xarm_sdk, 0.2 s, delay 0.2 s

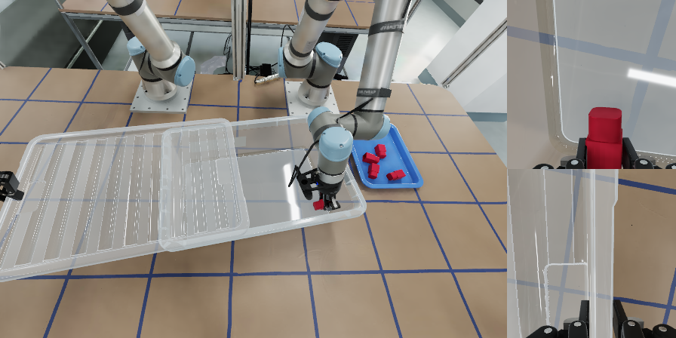R 614 -553 205, 0 0 -100, 18 -98 0, 24. L 570 316 34, 16 23 -96, -96 -17 -20, 33. Camera 816 15 707, -49 6 -87, 2 100 6
right.set_servo_cartesian([613.8, -553.1, 205.2, -179.9, -0.1, 10.1])
right.set_gripper_position(228)
left.set_servo_cartesian([569.8, 316.5, 34.0, -168.1, 11.3, -77.5])
left.set_gripper_position(323)

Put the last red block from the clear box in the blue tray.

right.set_servo_cartesian([613.8, -553.0, 205.1, -179.9, 0.0, 10.1])
right.set_gripper_position(2)
left.set_servo_cartesian([559.4, 296.5, 137.7, -168.0, 11.3, -77.5])
left.set_gripper_position(1)
